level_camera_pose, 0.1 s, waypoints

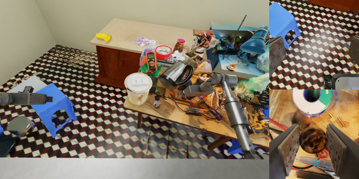R 403 726 547, -1 94 34, 100 0 5, 31. L -442 505 358, 0 82 57, 100 0 0, 78. Base. Camera 800, 1 77 64, 100 -1 0
R601682387499594534600500505031 L390626339500582557600500500078 B500500500

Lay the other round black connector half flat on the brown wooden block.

R598679385498594533600500505000 L389626339500582557600500501078
